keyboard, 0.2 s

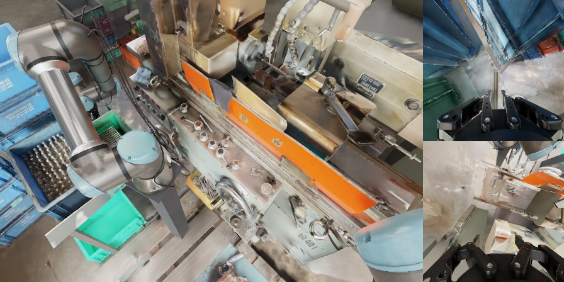R 784 437 251, 24 88 41, -87 0 49, 88. L -643 1126 849, 0 100 0, -25 0 97, 28. Camera 1160, 0 85 53, 100 0 0

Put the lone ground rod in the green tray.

L> f3
